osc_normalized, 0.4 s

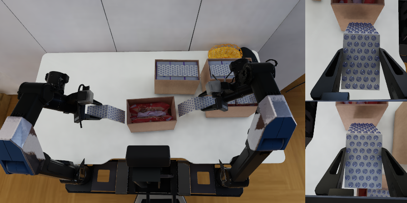R 267 -194 183, -6 71 -70, 100 8 0, 55. L 227 209 178, 4 -71 -70, -99 -10 3, 56. Camera -12 -16 861, 38 2 -92, 2 -100 -2

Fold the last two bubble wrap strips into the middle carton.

[0.010, -0.005, -0.005, 0.006, 0.009, -0.009, 0.09, 0.002, 0.000, -0.001, -0.007, -0.011, -0.007, 0.08]
